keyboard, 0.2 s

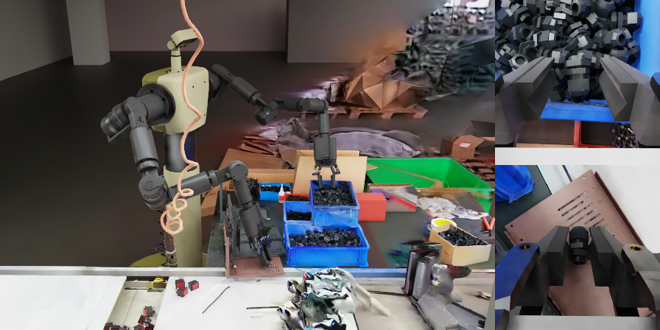R 65 879 1444, 32 93 -17, -48 0 -88, 18. L 336 765 1848, 4 91 -41, -100 6 4, 39. Camera 917, 0 34 94, 100 0 0

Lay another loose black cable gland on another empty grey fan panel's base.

R> z24 L> x39
